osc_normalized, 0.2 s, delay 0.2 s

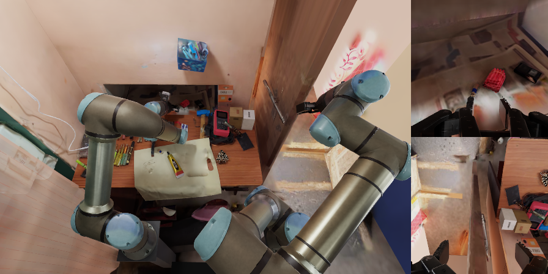R 371 -366 504, 48 -1 -88, -1 100 -2, 87. L 744 223 104, 69 -20 -70, -30 -95 -3, 38. Camera -164 17 1155, 55 1 -84, 0 -100 -1

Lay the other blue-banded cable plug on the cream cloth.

[0.000, 0.000, 0.000, 0.000, 0.000, 0.000, -1.00, 0.111, 0.025, -0.087, -0.007, 0.012, -0.083, 0.13]
